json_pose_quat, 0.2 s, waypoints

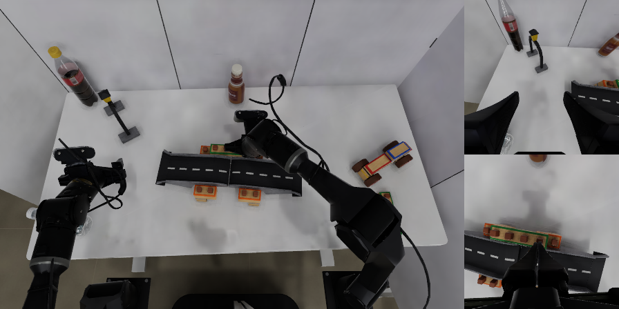R 369 -40 109, 32 10 -94, 6 -99 -9, 0. L 299 332 185, 73 6 -68, 8 -100 0, 79. Camera 2 13 852, 43 -1 -90, -2 -100 0
{"right": {"position": [0.369, -0.040, 0.109], "rotation": [0.048, -0.985, -0.021, -0.164], "gripper": 0.000}, "left": {"position": [0.299, 0.332, 0.185], "rotation": [0.017, -0.915, -0.036, -0.402], "gripper": 0.079}}

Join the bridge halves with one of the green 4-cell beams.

{"right": {"position": [0.376, -0.042, 0.125], "rotation": [0.087, -0.982, -0.045, -0.162]}, "left": {"position": [0.299, 0.331, 0.185], "gripper": 0.080}}
